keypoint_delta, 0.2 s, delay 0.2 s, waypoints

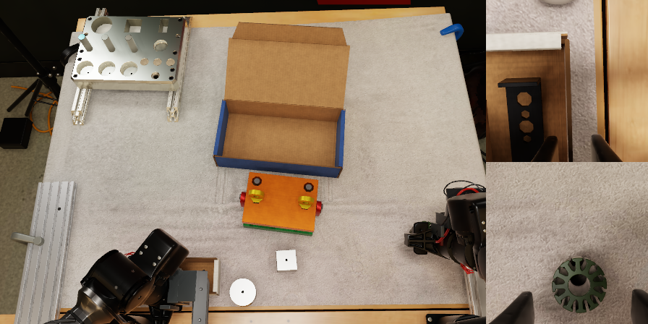R 297 774 164, 0 93 37, 100 1 -2, 58. L -169 798 63, 16 99 -2, -1 -1 -100, 18. Camera 853, -6 93 37, 100 7 0

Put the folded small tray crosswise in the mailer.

R499500500497500500506499500 L500515502503499506504498497
